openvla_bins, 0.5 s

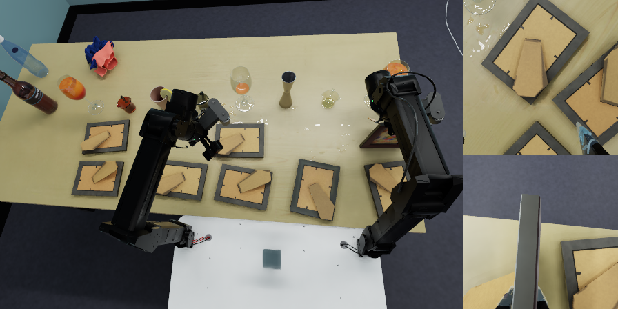R 514 -84 779, 73 24 64, -4 95 -31, 13. L -68 -57 796, 37 3 93, 58 77 -25, 82. Camera 943, -13 -33 -93

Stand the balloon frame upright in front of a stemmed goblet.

128 127 128 129 129 128 0 128 128 128 128 128 128 237
